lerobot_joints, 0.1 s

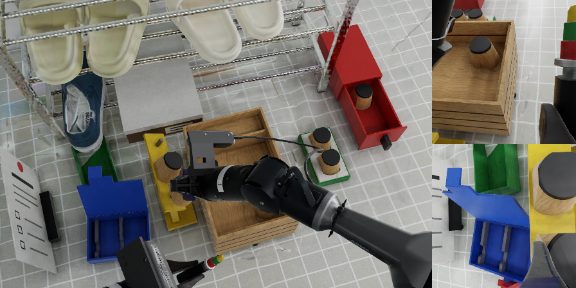R joints 44 102 -85 8 38 43, 339 58 192, 41 49 -77, 7 -86 -51, 38. L joints -16 54 -38 -62 58 94, 173 83 231, 25 -82 -51, -97 -21 -14, 16. Camera 19 79 997, 43 -10 -90, -22 -98 0
{"right_j1.pos": 43.7, "right_j2.pos": 102.2, "right_j3.pos": -85.4, "right_j4.pos": 8.0, "right_j5.pos": 38.2, "right_j6.pos": 42.8, "right_grip.pos": 38, "left_j1.pos": -16.3, "left_j2.pos": 54.5, "left_j3.pos": -38.4, "left_j4.pos": -61.5, "left_j5.pos": 57.6, "left_j6.pos": 94.2, "left_grip.pos": 16}

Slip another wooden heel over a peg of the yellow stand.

{"right_j1.pos": 43.6, "right_j2.pos": 102.2, "right_j3.pos": -85.7, "right_j4.pos": 6.6, "right_j5.pos": 37.7, "right_j6.pos": 43.0, "right_grip.pos": 0, "left_j1.pos": -16.3, "left_j2.pos": 54.5, "left_j3.pos": -38.4, "left_j4.pos": -61.5, "left_j5.pos": 57.6, "left_j6.pos": 94.2, "left_grip.pos": 0}
